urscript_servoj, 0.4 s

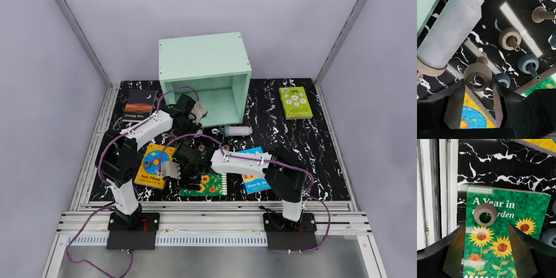R joints 66 107 77 -33 -15 -28, 142 91 77, -6 50 -87, 99 11 0, 55. L joints -30 106 79 -42 4 11, 341 109 85, 28 -24 -93, -66 -75 -1, 35. Camera -170 -14 957, 51 3 -86, 1 -100 -2
servoj([1.1496, 1.8742, 1.3410, -0.5815, -0.2535, -0.4853]) # right
rq_move(94) # right
servoj([-0.5229, 1.8489, 1.3831, -0.7408, 0.0703, 0.1926]) # left
rq_move(151) # left

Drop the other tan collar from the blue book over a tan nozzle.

servoj([1.1500, 1.8727, 1.3436, -0.5920, -0.2530, -0.4847]) # right
rq_move(91) # right
servoj([-0.5175, 1.8500, 1.3873, -0.7605, 0.0803, 0.1967]) # left
rq_move(185) # left
